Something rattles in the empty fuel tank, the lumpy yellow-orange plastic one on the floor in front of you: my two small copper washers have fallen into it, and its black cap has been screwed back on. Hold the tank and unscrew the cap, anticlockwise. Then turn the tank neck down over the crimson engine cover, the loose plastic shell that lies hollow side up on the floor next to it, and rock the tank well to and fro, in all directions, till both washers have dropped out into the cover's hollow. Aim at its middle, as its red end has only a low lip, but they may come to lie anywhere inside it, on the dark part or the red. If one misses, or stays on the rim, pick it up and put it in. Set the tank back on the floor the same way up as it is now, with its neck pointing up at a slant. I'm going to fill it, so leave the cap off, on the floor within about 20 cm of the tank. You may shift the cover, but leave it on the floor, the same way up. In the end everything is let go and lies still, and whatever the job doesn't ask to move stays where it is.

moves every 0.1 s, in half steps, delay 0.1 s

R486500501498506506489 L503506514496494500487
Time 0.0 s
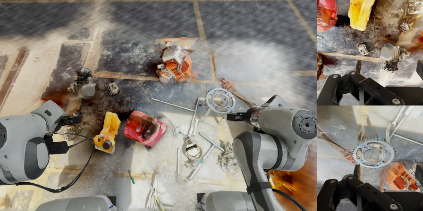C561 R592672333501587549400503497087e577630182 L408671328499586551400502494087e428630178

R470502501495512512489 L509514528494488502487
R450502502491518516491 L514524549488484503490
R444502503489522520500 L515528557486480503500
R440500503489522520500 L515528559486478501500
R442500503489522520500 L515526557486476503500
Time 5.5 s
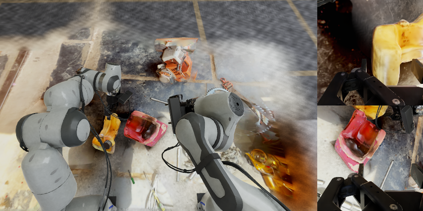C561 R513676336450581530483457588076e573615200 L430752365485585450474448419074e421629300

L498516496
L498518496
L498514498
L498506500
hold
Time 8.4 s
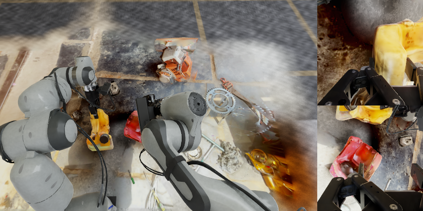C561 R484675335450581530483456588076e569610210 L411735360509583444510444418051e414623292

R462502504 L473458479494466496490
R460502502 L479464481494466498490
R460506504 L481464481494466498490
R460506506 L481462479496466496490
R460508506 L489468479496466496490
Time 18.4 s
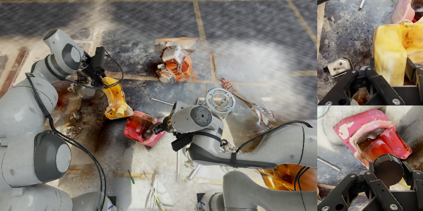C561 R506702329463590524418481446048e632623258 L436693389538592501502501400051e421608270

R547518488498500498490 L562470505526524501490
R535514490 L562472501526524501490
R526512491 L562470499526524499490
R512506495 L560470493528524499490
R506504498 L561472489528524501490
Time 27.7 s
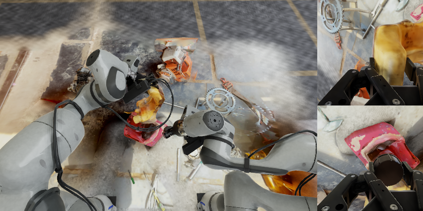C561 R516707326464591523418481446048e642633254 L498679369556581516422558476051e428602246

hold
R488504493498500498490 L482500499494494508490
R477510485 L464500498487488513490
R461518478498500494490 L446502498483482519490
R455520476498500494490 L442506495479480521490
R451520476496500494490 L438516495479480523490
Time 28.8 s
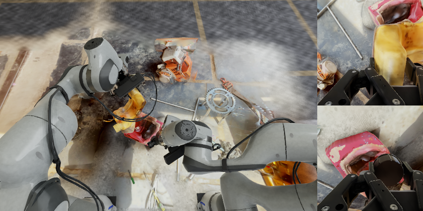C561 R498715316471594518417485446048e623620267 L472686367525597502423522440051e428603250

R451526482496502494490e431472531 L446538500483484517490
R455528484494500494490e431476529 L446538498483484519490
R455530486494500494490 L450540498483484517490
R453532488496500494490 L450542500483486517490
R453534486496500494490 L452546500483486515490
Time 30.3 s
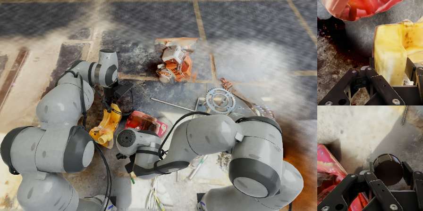C561 R464743306491599506415495448048e564611279 L436725364489591460462459417051e433614282

R469548511494500490490 L476560499485486515490
R472548507494502490490 L482562501489492512490
R476550507494502490490 L484562501494496506490
R481548511496500494490e463536528 L488558499
R486540509e471526515 L490550500
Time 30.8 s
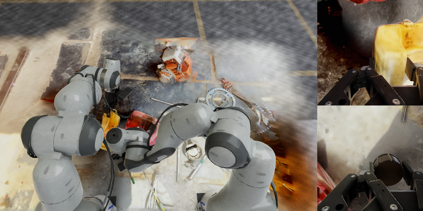C561 R458757308500600500415500448048e555623294 L430741364484585451474448419051e434623293

R492532506 L496542500
R496516504 L500522500
R496512504 L500518500
R496510502 L500518500
R496512502 L500524500
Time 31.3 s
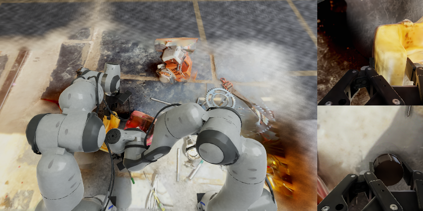C561 R456763309501600500415501448048e550628296 L429749364484586451474448419051e435626296

R496512502 L500522498
R498508504 L500516498
R498508502 L500514500
R498508502 L500516500
R496508500 L500516500
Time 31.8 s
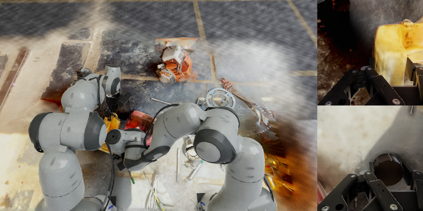C561 R456765310501600500415501448048e549629297 L429754364484586451474448419051e435627298

R498504500 L500510500
L502506500
L502506500
L502506500
L502506500
L500504500
hold
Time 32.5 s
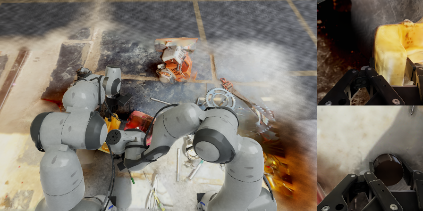C561 R456766310501600500415501448048e549630298 L429755364484585450474448419051e435628298

hold
hold
R498502500500500502521 L500502500500500500519
R498502500500500502521 L500502500500500500519
R498502500500500502521 L500502500500500500519
R498500500500500500514 L500500500500500500512
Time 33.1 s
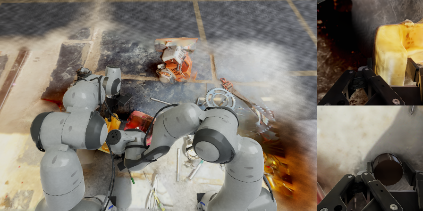C561 R456766310500600500415500448058e549630298 L429756364484585450474448419062e435628299

R500500500500500500506 L500496500
hold
hold
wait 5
R502478496 L502476506
R504456494 L503454512
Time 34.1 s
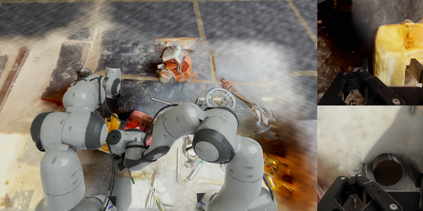C561 R456766310500600500415500448069e550629297 L429755364484585450474448419070e435628298

R525422489 L505422516
R541406484 L505412516
R561408485 L503408512
R569416487 L502408510
R577426490 L498410504
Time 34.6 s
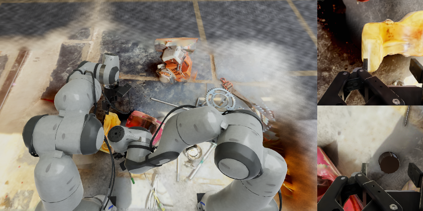C561 R464746307500600501415501448069e559615284 L431734368485586451474448418070e434623293

R558430495498500502500e519438353 L496408502
R542458494e492460367 L496448500
R522486491500500498500 L498488500
R530496491 L498502500
R528482503 L498494504
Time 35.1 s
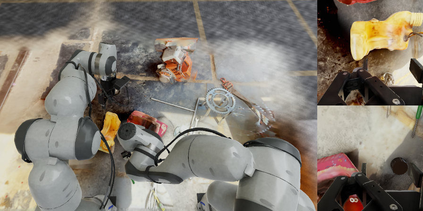C561 R476735306501600501415501448069e565605259 L430719367485585450474448419070e434619289

R540462504e609508569 L498474502
R540466500 L498480500
R546470500 L498490500
R548472500
R554464500 L496502502
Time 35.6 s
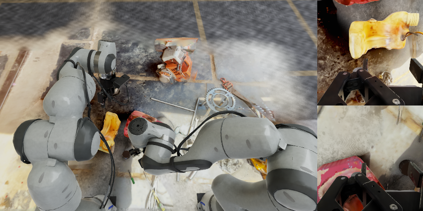C561 R487728307501600500415501448069e586607270 L431716367485586450474448419070e434619288

R558464505 L496502502
R558468505
R554468504
R556468509
R552472508
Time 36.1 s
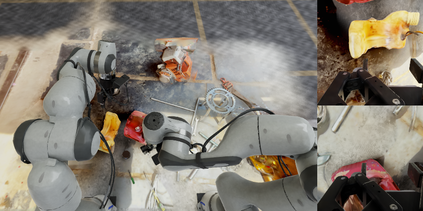C561 R501719309501600500414501448069e607612271 L430716367484585450474448419070e434619288

R534482504
R526488501
R524488503
R528486505
R524488503
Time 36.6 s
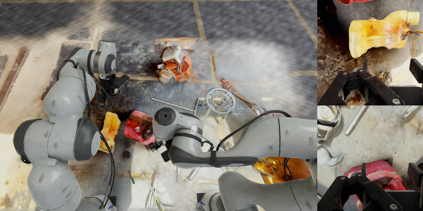C561 R510714311501600500414501448069e617616268 L430716368484585450474448419070e434619288

R516492501
R512494501
R514494501
R514494501
R514494501
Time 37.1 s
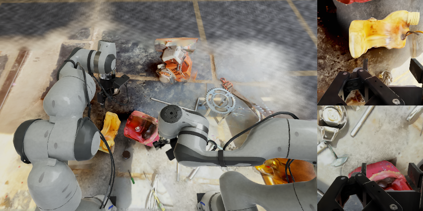C561 R514712311501600500414501448069e622618266 L430716368484585450474448419070e434619288

R512494501
R506496500
hold
hold
hold
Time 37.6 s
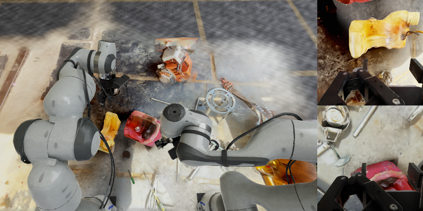C561 R516711312500600500414500448069e624619265 L430716368484585450474448419070e434619288

hold
hold
hold
hold
hold
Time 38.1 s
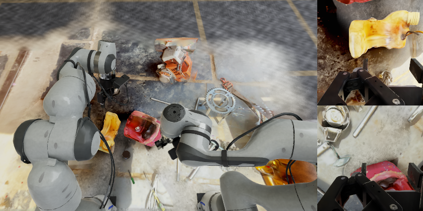C561 R516711312500600500415501448069e624619265 L430716368484585450474448419070e434619288

hold
hold
hold
hold
hold
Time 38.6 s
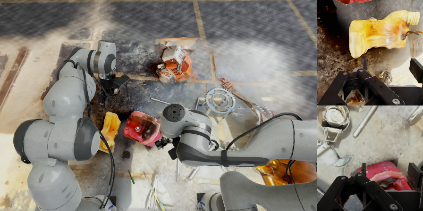C561 R516711312501600500415501448069e624619265 L430716368484585450474448419070e434619288

done
